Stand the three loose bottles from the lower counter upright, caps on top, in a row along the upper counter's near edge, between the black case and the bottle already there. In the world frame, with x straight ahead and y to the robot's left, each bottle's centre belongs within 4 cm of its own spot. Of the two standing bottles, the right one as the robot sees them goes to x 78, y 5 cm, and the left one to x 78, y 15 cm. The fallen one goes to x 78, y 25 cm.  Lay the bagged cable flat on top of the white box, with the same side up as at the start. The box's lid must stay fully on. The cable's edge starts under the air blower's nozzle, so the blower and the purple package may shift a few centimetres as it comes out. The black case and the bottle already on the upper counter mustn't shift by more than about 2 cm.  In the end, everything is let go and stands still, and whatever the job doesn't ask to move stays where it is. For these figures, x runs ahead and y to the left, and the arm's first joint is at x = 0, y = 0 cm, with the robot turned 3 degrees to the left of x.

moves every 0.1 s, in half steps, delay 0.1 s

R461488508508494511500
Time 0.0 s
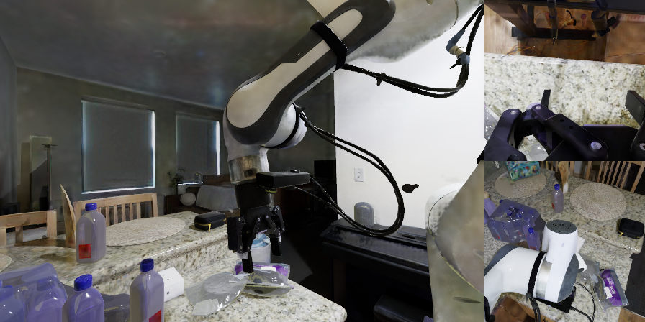C499 R511557347514598484429499430088e594447294

R420474518516490521500
R386462522522484530500
R370456523525482534500
R364454524525480536500
R364456524525480534500
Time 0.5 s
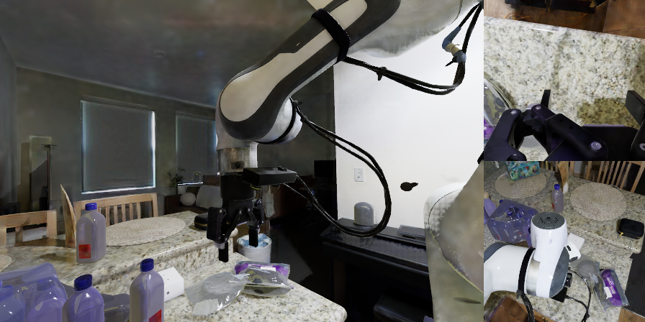C499 R493551351498600499435498424088e593447295

R365456526525480534500
R363458527525478534500
R363458529525478534500
R363458531527478533500
R361458531527478532500
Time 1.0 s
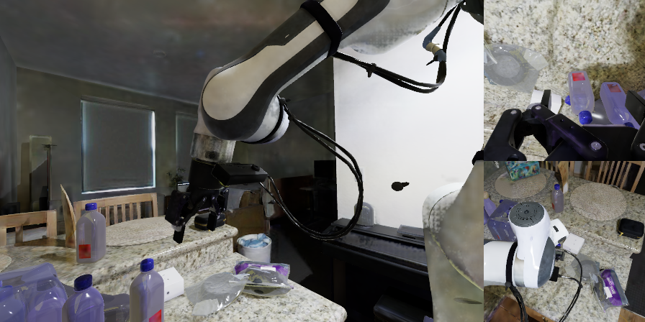C499 R471544355476596513444497417088e589446297

R361458531527478532500
R401472523518484521500
R440486516511490512500
R470492512507494505500
R483492509504496501500
